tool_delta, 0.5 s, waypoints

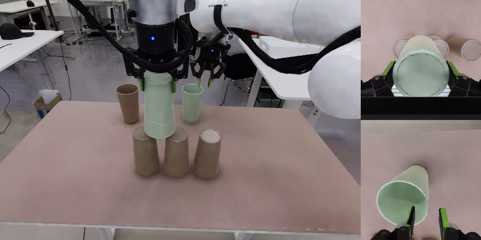R 107 370 724, -7 100 0, 100 7 -3, 39. L -47 242 444, 0 98 18, 100 1 -4, 70. Camera 555, 2 61 79, 100 -3 0

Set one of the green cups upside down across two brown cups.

R501499531500500500492 L497499520500500500460
